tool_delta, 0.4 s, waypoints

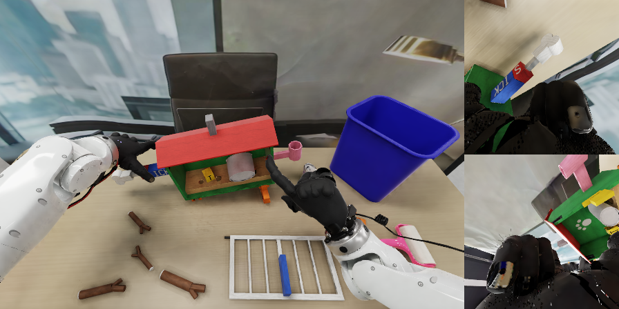R 140 389 321, -21 37 90, 41 87 -26, 92, tips -72 -88 202, -62 -212 199, -21 -125 110, -6 -125 109, 8 -117 98. L -277 485 416, 16 99 2, -12 -1 99, 94, tips -72 79 200, -53 216 201, -19 123 108, -9 124 94, 8 116 92. Camera 612, 0 72 69, 100 0 0

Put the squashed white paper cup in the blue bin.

R412510534495491456502t500500500i500500500 L500500500
